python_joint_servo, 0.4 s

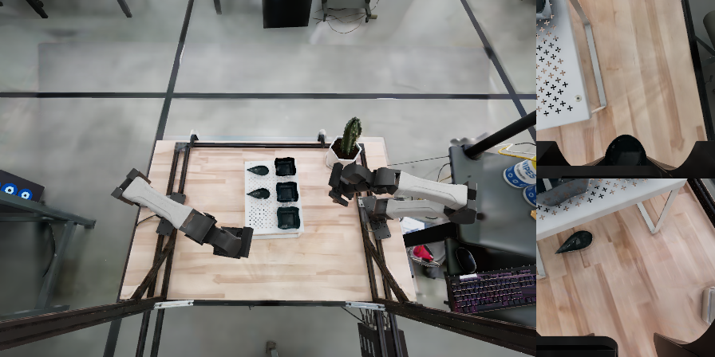R joints -31 55 45 -48 0 0, 69 -267 137, 18 50 -85, 94 -33 0, 72. L joints -16 92 83 -59 -7 -18, -147 171 174, -5 -37 -93, -99 15 -1, 46. Camera -252 24 1051, 39 0 -92, 2 -100 0
right.servo_j([-0.539, 0.963, 0.791, -0.839, -0.002, 0.003])
right.gripper.move(0.072)
left.servo_j([-0.278, 1.610, 1.444, -1.034, -0.128, -0.306])
left.gripper.move(0.046)

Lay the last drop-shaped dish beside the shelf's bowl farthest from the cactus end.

right.gripper.move(0.073)
left.servo_j([-0.085, 1.742, 1.749, -1.230, -0.084, -0.242])
left.gripper.move(0.034)
